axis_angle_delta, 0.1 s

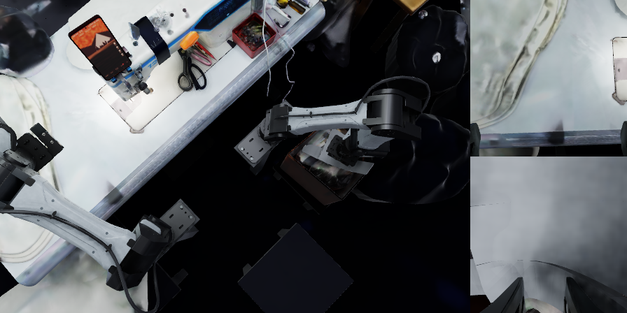R -197 -376 -214, 0 0 -100, -97 -25 0, 30. L 284 253 308, 47 -1 -88, -2 -100 0, 98. Camera -117 42 1075, 13 -12 -98, -70 -72 0

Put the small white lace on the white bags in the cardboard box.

right position: 0.1 -0.1 6.7; rotation: -0.92 -0.37 0.14 0.9; gripper: 3.7
left position: 0.0 0.0 0.0
